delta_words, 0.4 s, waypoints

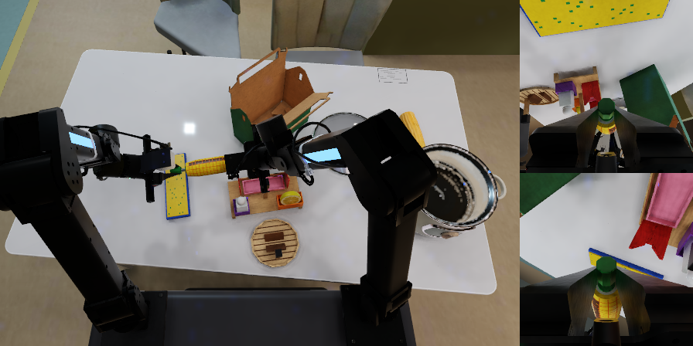R -40 759 368, -54 78 30, 14 44 -89, 19. L -225 756 338, 67 71 23, -14 -19 97, 19. Camera 912, 0 92 40, 100 0 0

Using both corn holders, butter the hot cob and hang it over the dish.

R right 129 up 21 near 3 tipaway 4 tipleft 1 close 19 L right 130 up 20 near 1 tipnear 9 ccw 1 tipright 2 close 19
